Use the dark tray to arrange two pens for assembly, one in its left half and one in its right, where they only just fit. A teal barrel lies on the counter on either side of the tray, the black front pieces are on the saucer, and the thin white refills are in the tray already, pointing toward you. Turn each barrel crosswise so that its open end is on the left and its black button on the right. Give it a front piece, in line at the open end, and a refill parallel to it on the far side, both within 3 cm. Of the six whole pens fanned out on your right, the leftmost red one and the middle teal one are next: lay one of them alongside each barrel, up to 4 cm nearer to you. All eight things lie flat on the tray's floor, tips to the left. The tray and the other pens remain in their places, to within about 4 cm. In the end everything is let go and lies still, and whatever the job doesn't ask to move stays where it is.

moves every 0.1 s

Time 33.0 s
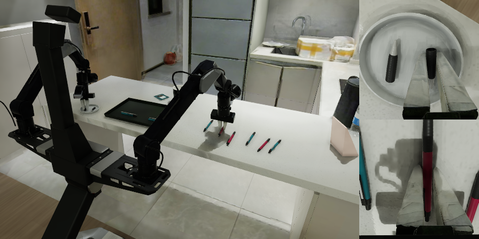C529 R552667525509597524593501463010 L363664579501596472400500494010

R501466501 L500469501
R502471503 L501475502
R503484504 L502488503
R501495502 L501498500
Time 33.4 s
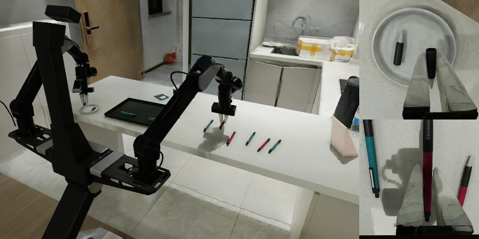C529 R553658526510596526593500463010 L364656580502597474400501494010

hold
hold
hold
hold
R492496502500495500500 L504499499499496500500
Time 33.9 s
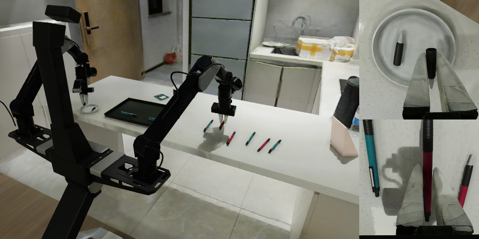C529 R552658526510596525593500464010 L364656579502596474400500493010

R484492503500491500500 L508497498499493500500
R474488505500487500500 L514496497500491500500
R467485507500485500500 L518495496500491500500
R463486508500484500500 L520495496500490499500
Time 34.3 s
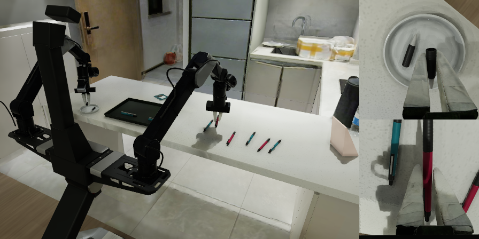C529 R545655527506596526597500478010 L368656578504596473402499482010

R463489507500484500500 L520495497501490499500
R463493506501484500500 L519496497501490500500
R463495506501485500500 L520496497501490499500
R463496506500485500500 L520498497501490499500
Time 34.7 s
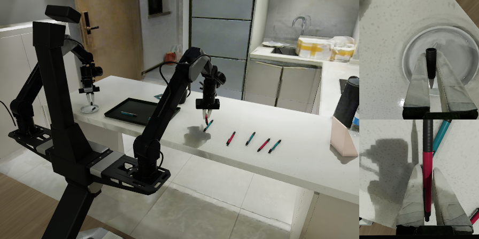C529 R531653529500596527600500499010 L375655576508596473406499467010

R462497507500484500500 L520498497501490499500
R462498507500484500500 L521498496501490499500
R462498507500484500500 L520499496501490499500
R463499507501484501500 L520499497500490499500
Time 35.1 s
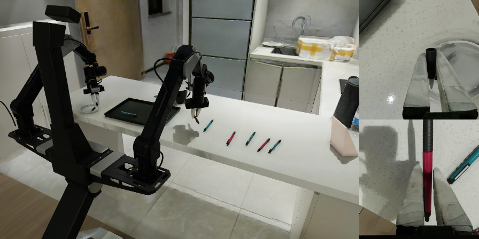C529 R515653532494597525597500523010 L383655575513596476413499451010

R463499507501485501500 L520499496500490499500
R463499506500485500500 L520500496500490499500
R463499507501484500500 L520501496501491499500
R462499507501484500500 L520501496501491500500
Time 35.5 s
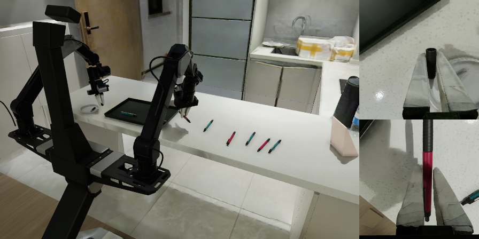C529 R502653534488596524590501543010 L390655574516596478421500438010

R463500506500485500500 L520501496500490500500
R463500507500484500500 L520502495500490499500
R462501507500484500500 L520503496500490499500
R463502507500484500500 L520503496500490499500
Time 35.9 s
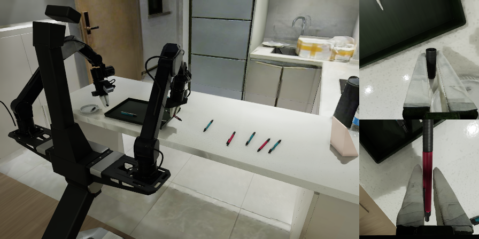C529 R488653537484596521579500561010 L397655573520596481432500427010

R462504506500484501500 L519504495500490499500
R463505506500484501500 L519505496501490499500
R464506506500484500500 L519505495500490500500
R464509506500484500500 L519506495500490500500
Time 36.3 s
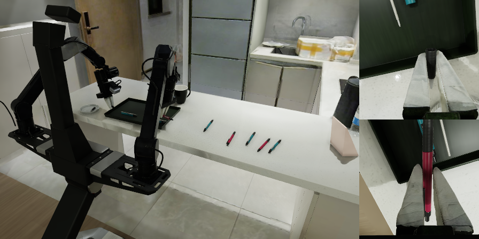C529 R475655539479596517564500577010 L404657571523596484444499417010

R464510506500485500500 L519507495500491500500
R466513506500485500500 L518507496501491499500
R468514505500484500500 L517507496500490499500
R475512504499486501500 L513506497500491500500
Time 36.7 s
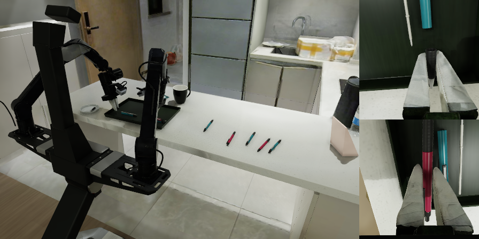C529 R463660541476596513546500589010 L411659570526596488456500410010

R481510503499489501500 L509506498500493501500
R490512503500494500500 L505511499501496500500
R496515501 L503515500
R499514500 L500515499
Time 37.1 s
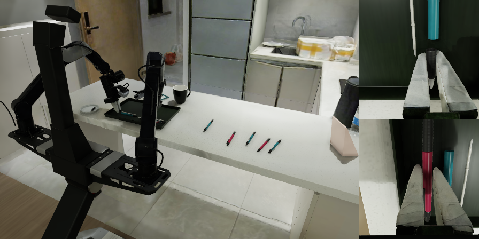C529 R459664542475596511540500592010 L413663570526596490461501408010

R499511498 L499512498
R499506499500500500508 L500506499500500500514
R500503499500500500508 L500502500500500500507
R500501500500500500506
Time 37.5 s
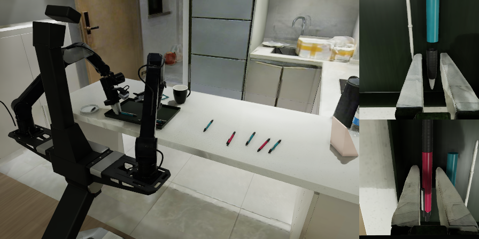C529 R459666541475596511540500592017 L413665570526596490461501408018

hold
R499495499 L500495500
R499489499 L500490500
R500478500 L500479500
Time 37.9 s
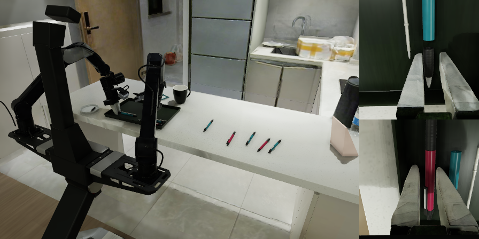C529 R459665540475596509540502592017 L412664569525596488461499408017

R499468502 L501469501
R499475504 L503474502
R499487503 L503487502
R499497501 L501497500
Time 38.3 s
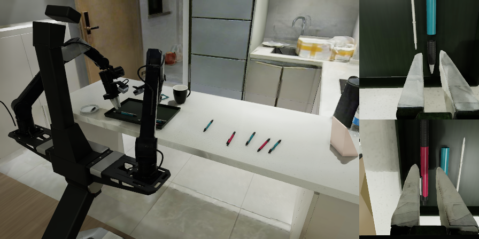C529 R459657542475596511539500592017 L413656570526596490461501408017

hold
hold
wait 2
R507496497500504501500 L497499501500496500500
R515493495500508501500 L494499502499492499500
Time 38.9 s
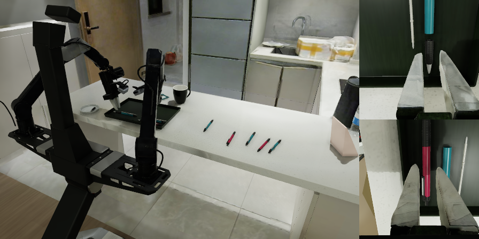C529 R460657540475596510542501591017 L412657569526596490464500407017

R527489493501512501500 L491498504500489499500
R535485493502514501500 L489496505500487498500
R538487491502515501509 L487496506500486498505
R537490490502515501509 L486497506500486499505
